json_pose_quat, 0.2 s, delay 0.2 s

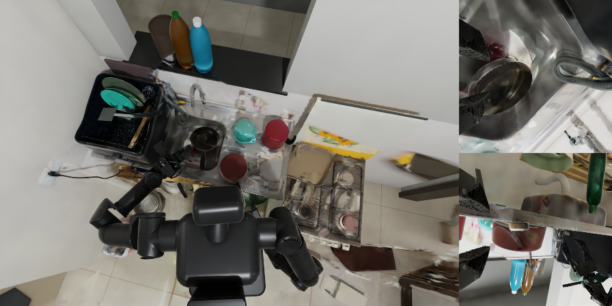R 140 -169 125, 91 41 9, -15 13 98, 49. L 482 208 187, 68 -24 -69, 23 -83 52, 45. Camera 20 -44 1450, 32 0 -95, -3 -100 -1
{"right": {"position": [0.140, -0.169, 0.125], "rotation": [0.454, 0.314, 0.598, 0.580], "gripper": 0.049}, "left": {"position": [0.482, 0.208, 0.187], "rotation": [0.212, 0.896, 0.206, 0.332], "gripper": 0.045}}

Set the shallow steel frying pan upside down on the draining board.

{"right": {"rotation": [0.454, 0.314, 0.599, 0.580], "gripper": 0.050}, "left": {"position": [0.532, 0.199, 0.175], "rotation": [0.077, 0.934, 0.168, 0.305]}}
